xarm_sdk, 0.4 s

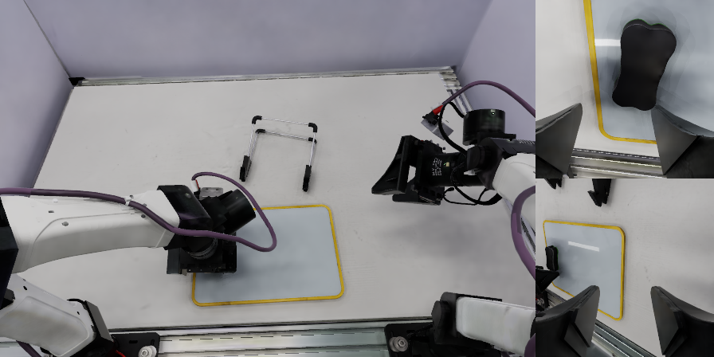R 254 -237 127, 47 54 -70, 6 -81 -59, 52. L 151 129 30, 30 11 -95, 2 -99 -11, 70. Camera -125 -4 719, 58 0 -82, -3 -100 -2
right.set_servo_cartesian([253.7, -237.2, 126.7, -140.0, -24.3, -15.1])
right.set_gripper_position(536)
left.set_servo_cartesian([151.1, 128.9, 29.7, -173.6, -17.2, -1.0])
left.set_gripper_position(722)

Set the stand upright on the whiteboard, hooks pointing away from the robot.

right.set_servo_cartesian([253.8, -237.0, 126.5, -140.0, -24.3, -15.0])
right.set_gripper_position(534)
left.set_servo_cartesian([190.3, 100.4, 84.0, -177.9, -18.3, -2.2])
left.set_gripper_position(731)
